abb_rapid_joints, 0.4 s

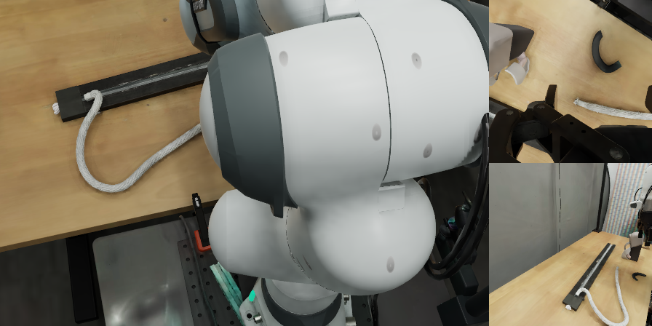R joints -11 -20 7 -159 -7 135 -31, 341 -47 194, -11 -11 -99, -52 85 -4, 88. Camera -219 135 1057, 43 -9 -90, -20 -98 0
MoveAbsJ [-11.0,-19.6,7.3,-159.4,-7.0,134.5,-31.0], vmax, fine, tool0;
g_MoveTo 88.2;

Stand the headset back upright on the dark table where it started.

MoveAbsJ [-19.1,-19.5,-1.3,-150.1,-3.3,130.5,-27.1], vmax, fine, tool0;
